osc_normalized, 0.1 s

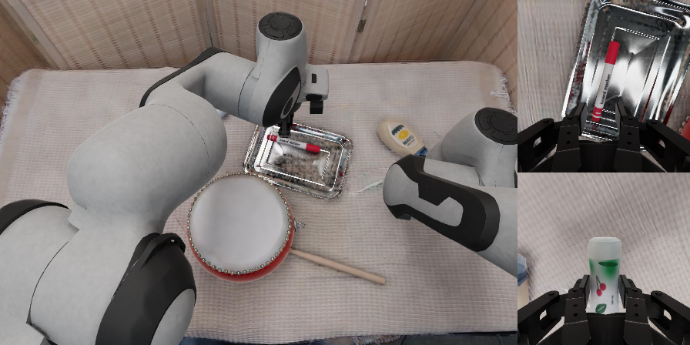R 491 -328 87, 0 1 -100, -89 45 0, 33. L 665 -45 103, 3 -7 -100, -100 4 -3, 34. Camera 225 -9 871, 38 3 -92, 3 -100 -2

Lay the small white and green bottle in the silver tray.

[0.030, 0.059, 0.009, -0.005, 0.000, 0.014, 1.00, -0.009, 0.084, -0.002, -0.018, -0.007, 0.062, 0.02]
